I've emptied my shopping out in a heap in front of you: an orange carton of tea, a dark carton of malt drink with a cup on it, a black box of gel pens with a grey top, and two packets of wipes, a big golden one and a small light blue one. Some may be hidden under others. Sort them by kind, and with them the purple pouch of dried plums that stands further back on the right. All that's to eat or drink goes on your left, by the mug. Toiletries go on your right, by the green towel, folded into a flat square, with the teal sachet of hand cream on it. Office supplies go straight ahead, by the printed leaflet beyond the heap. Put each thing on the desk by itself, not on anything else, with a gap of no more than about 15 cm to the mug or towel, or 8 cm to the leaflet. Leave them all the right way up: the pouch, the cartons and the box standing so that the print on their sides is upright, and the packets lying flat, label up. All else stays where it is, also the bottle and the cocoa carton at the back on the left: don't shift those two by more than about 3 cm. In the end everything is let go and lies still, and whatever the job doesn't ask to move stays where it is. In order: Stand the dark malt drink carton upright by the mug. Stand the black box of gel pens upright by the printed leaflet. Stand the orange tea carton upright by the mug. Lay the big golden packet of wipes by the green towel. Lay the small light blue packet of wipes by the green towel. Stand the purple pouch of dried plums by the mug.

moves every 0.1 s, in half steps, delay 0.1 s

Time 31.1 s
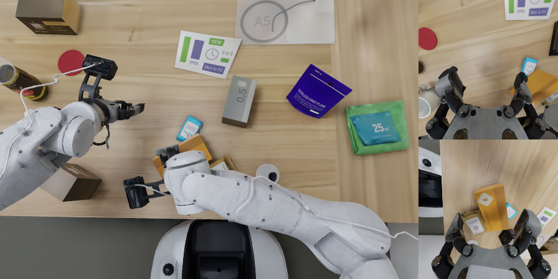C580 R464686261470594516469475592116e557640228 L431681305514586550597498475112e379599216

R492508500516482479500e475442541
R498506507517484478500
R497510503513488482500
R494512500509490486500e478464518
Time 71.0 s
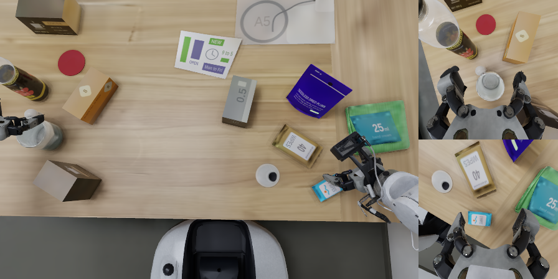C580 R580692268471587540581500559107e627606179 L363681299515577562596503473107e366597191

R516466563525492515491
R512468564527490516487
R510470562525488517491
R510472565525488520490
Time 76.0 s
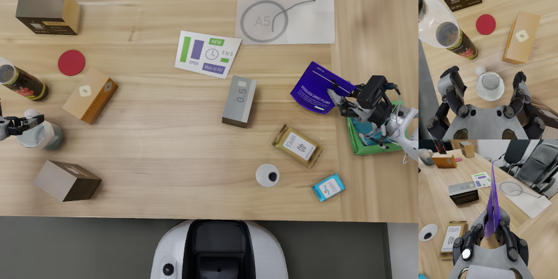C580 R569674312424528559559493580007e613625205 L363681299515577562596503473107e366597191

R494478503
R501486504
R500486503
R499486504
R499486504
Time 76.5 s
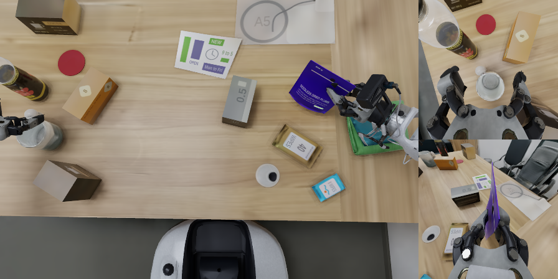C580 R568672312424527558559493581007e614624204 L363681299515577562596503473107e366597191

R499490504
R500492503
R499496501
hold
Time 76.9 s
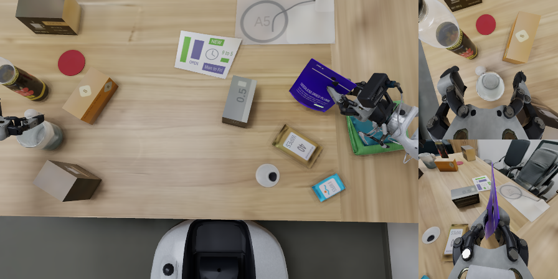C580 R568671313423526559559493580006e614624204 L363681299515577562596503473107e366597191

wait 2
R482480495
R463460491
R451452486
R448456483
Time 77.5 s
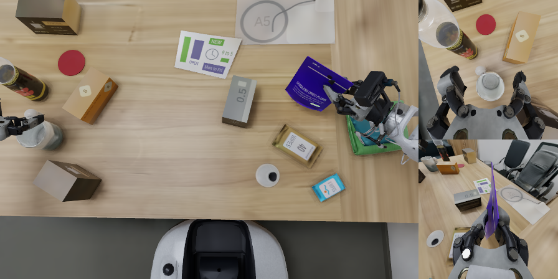C580 R563666312424526559560493580006e616622203 L363681299515577562596503473107e366597191

R440466480499498499495
R435474479497496500495
R433480479
R434484480
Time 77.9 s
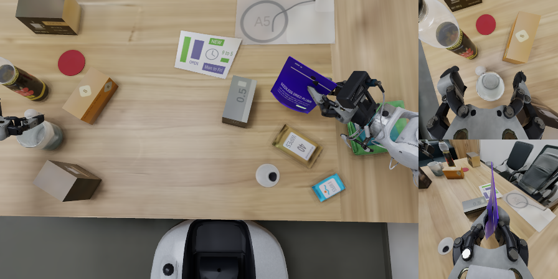C580 R551659308423526558559494581006e618620201 L363681299515577562596503473107e366597191

R433490479499496501495
R428494477
R427498479496496501495
R423498474496494501495
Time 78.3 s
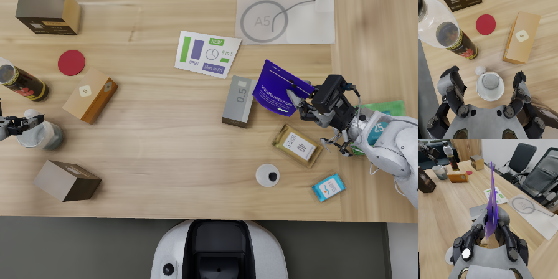C580 R538657305422526557558495581006e617621201 L363681299515577562596503473107e366597191

R427500476e484524507
R425500477499496501495e483528508
R425502477
R425502477497496503495
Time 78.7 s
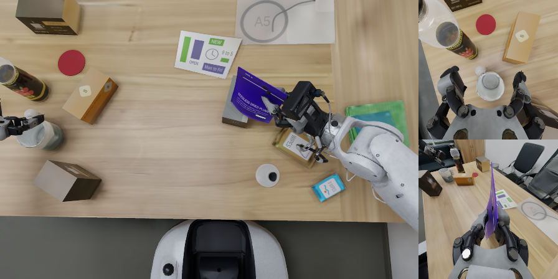C580 R523656301421526555556496583006e614625203 L363681299515577562596503473107e366597191

R426504475
R427508476
R427508476497496500495
R426508475496496501495
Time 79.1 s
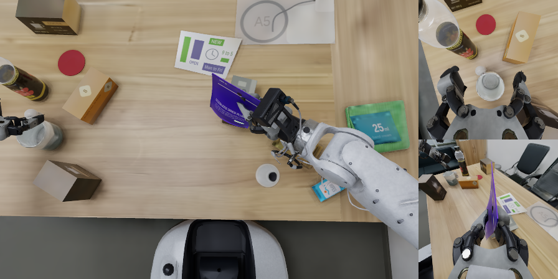C580 R509656298420526554555498583006e610629207 L363681299515577562596503473107e366597191

R425508477
R424510476499496501495e462536515
R426512475e460536513
R427512476499496501495
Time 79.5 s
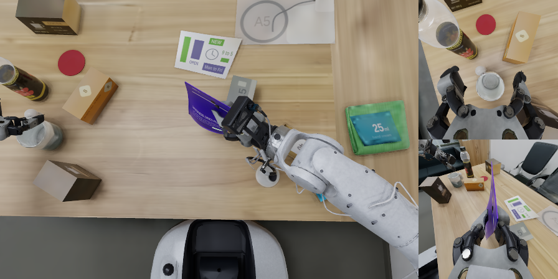C580 R493658293419526552554500584006e602635211 L363681299515577562596503473107e366597191

R427512476
R428514477497498500495
R428516477
R427516476497496500495
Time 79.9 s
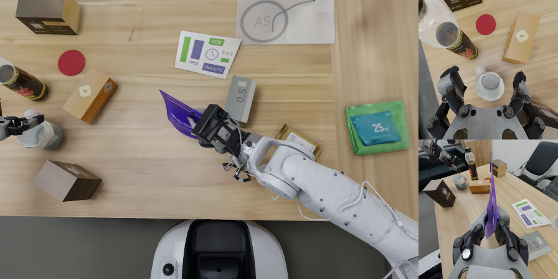C580 R481659290418526552553500585006e595639214 L363681299515577562596503473107e366597191

R427518476
R428516477e445532506
R428518477497498500495e443532502
R428518477
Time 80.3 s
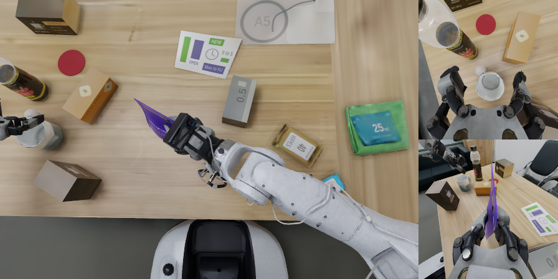C580 R466662286417526550552501585006e585644217 L363681299515577562596503473107e366597191

R431518480
R427520476499498501495
R427520476
R430520476497498500495
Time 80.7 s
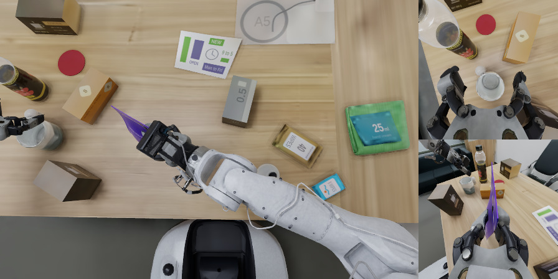C580 R453665283417526550552503585006e574647218 L363681299515577562596503473107e366597191

R430522476
R430522479
R428524477
R428524477500496500495e432514487
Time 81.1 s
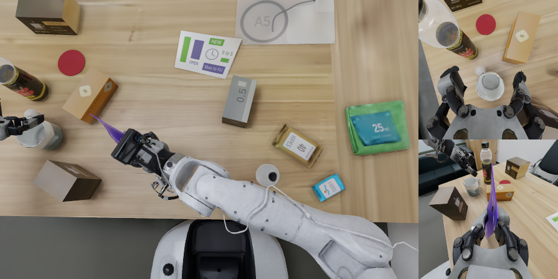C580 R437669279417526549552504586006e560650219 L363681299515577562596503473107e366597191

R430526476e432512485
R437526480
R459516486
R468520487
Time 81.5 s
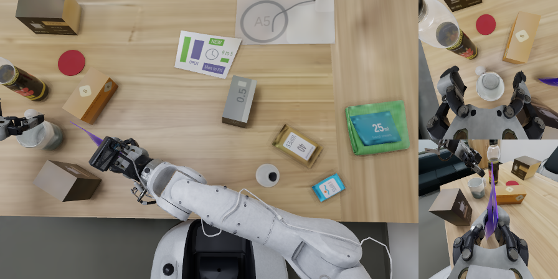C580 R425673276416526548550504586006e549651217 L363681299515577562596503473107e366597191

R468524489
R466524485
R471518487
R483512491
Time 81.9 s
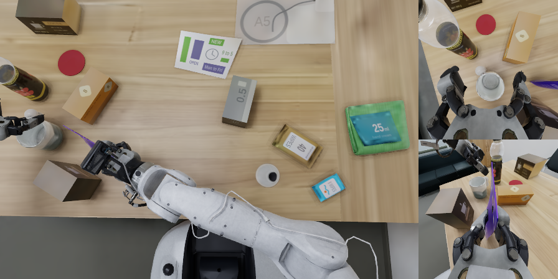C580 R420677275416526548551504586006e544651216 L363681299515577562596503473107e366597191

R492514491
R494516494
R493518493
R493516493
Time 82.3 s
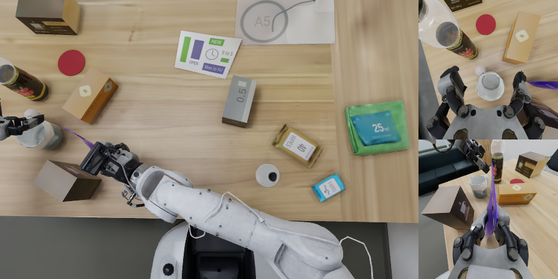C580 R419679275416526548551504586006e542651215 L363681299515577562596503473107e366597191

R493516493
R493518493
R493512493
R496506493500500500540
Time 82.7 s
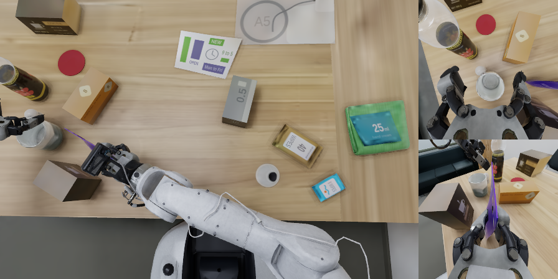C580 R419682275416526548551504586006e540651215 L363681299515577562596503473107e366597191

R496502493500500500540
R496502493499498499540
R497504494499498499540
R499504496500500500535
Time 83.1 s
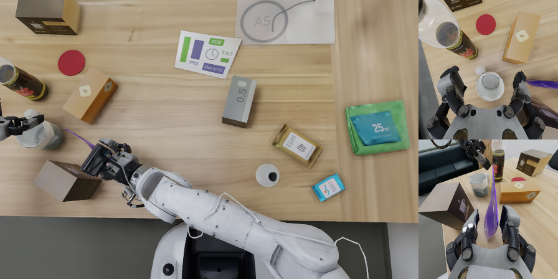C580 R418682274416526548550504586062e540651214 L363681299515577562596503473107e366597191

R500504497500500500521
R500504497499500499507
hold
hold
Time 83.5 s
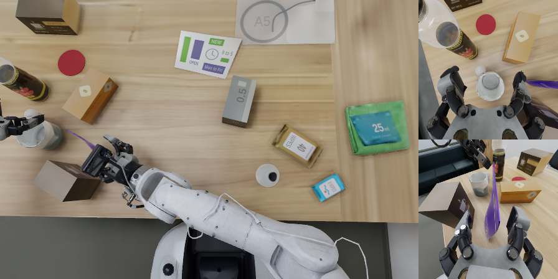C580 R418682274416526548550504586082e541652214 L363681299515577562596503473107e366597191

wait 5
R517490489
R536478477500498500500
R550488466499494501500
R552502461499494501500
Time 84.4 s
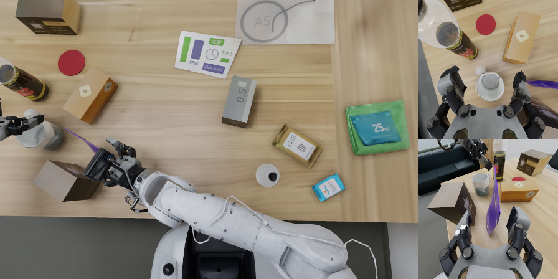C580 R422679270416526547549505587082e546653214 L363681299515577562596503473107e366597191

R533508474
R533502485
R537498489
R540502492499502499500
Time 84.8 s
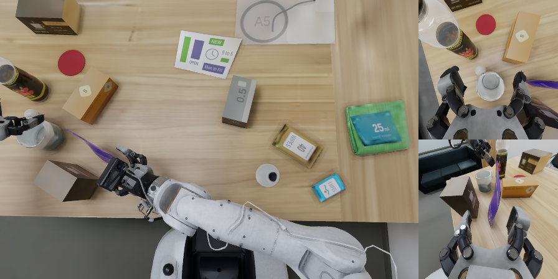C580 R430679265414526545547506588082e555655213 L363681299515577562596503473107e366597191

R526502495
R521498496500504500500
R521498499
R520500498501504499500
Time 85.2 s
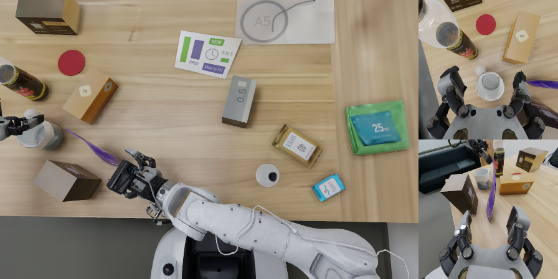C580 R435679264415526546549506587082e560656211 L363681299515577562596503473107e366597191

R518500499e512508486
R516500496501504499500
R517500497
R517498497500504497500
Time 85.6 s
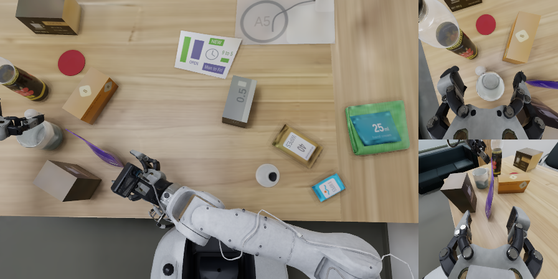C580 R438678263417526548551505586082e563657209 L363681299515577562596503473107e366597191

R513500502
R504500501
R503504503
R504504501
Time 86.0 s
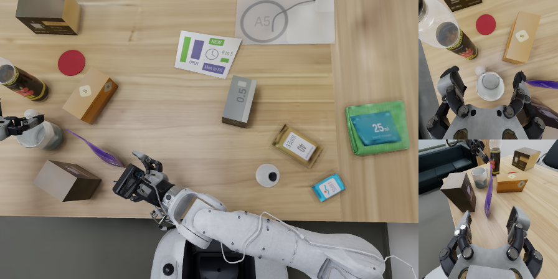C580 R439678263417527550552504585082e564657209 L363681299515577562596503473107e366597191

R504502501
R503502503
hold
hold
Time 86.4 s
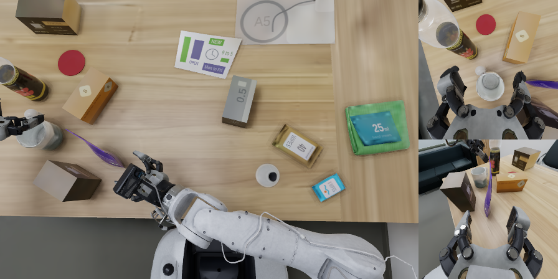C580 R439678263418527550553504585082e564657209 L363681299515577562596503473107e366597191

hold
hold
hold
hold
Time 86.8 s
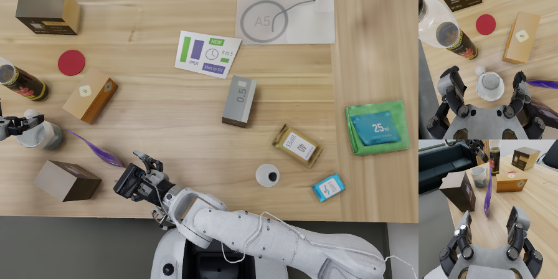C580 R439678263418527550553504585082e564657209 L363681299515577562596503473107e366597191

hold
hold
hold
hold
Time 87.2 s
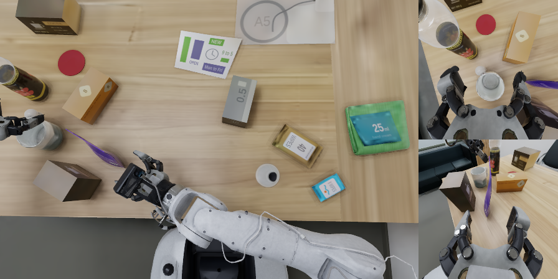C580 R439678263418527550553504585082e564657209 L363681299515577562596503473107e366597191

done
